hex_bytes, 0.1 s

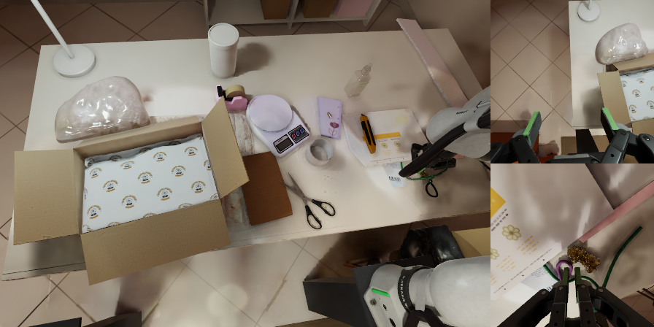R 626 778 332, 0 99 -13, 90 -6 -44, 13. L -587 397 152, -8 87 48, 99 0 17, 91. Camera 809, 7 92 39, 100 -8 0

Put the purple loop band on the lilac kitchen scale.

800800800800800800DA0800800800800800800004
